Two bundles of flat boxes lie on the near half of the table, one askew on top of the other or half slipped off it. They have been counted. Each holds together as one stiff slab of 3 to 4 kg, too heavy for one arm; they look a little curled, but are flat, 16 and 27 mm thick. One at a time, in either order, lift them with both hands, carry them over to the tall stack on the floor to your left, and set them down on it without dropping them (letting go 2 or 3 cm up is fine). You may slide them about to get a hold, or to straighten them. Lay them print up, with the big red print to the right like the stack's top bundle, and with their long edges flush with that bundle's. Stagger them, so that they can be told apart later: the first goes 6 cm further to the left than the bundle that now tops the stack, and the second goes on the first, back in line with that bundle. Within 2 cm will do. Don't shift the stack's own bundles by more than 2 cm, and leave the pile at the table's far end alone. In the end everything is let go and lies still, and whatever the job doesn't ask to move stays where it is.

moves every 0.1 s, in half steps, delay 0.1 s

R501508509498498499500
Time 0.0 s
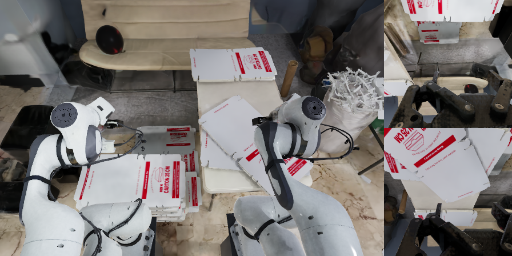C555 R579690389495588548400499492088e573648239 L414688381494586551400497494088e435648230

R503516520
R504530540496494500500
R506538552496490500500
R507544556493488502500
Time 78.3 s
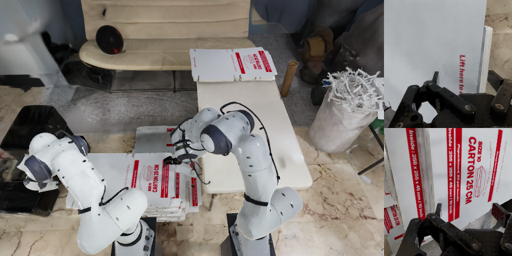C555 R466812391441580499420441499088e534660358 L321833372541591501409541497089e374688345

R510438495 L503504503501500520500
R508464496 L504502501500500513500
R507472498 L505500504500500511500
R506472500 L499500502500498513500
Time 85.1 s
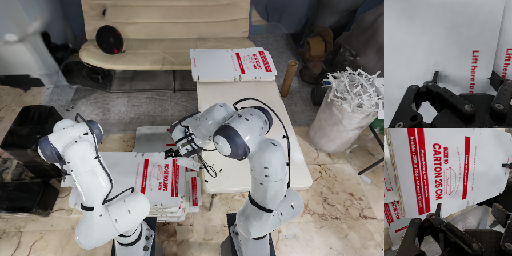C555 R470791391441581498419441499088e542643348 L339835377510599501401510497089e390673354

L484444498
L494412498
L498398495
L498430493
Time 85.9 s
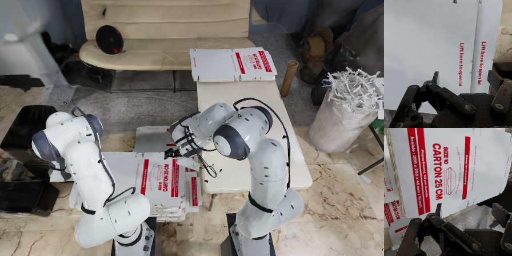C555 R470791391441581498419441499088e542643348 L336813378511599501401511497089e397658349

L500490496
L498506495
L496504499
hold
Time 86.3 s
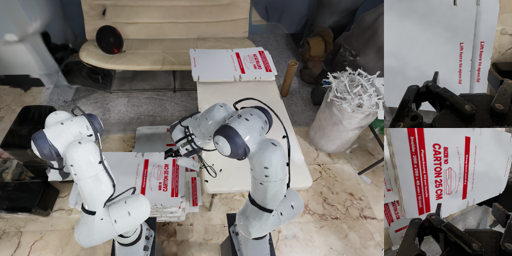C555 R470791391441581498419441499088e542643348 L336810377511599500401511497089e398656349

hold
hold
hold
hold
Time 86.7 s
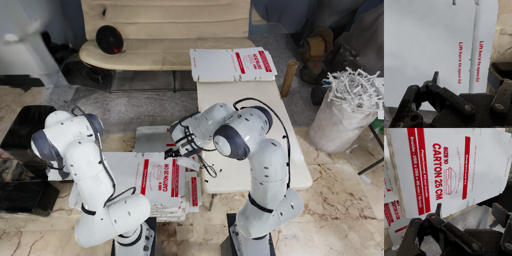C555 R470791391441581498419441499088e542643348 L336810377510599500401510497089e398656349

hold
hold
hold
hold
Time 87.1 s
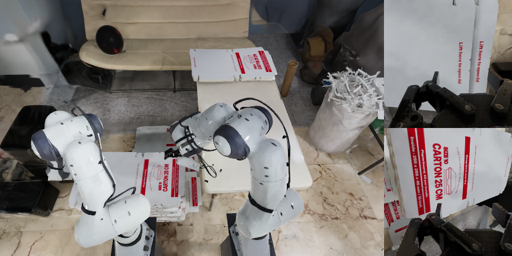C555 R470791391441581498419441499088e542643348 L336810377510599500401510497089e398656348

hold
hold
hold
hold
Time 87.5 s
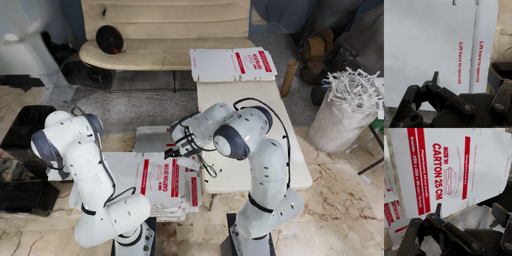C555 R470791391441581498419441499088e542643348 L336810377510599500401511497089e398656348

hold
hold
hold
hold
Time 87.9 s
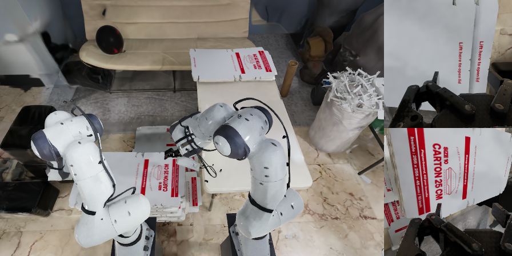C555 R470791391441581498419441499088e542643348 L336810377510599500401510497089e398656348

done
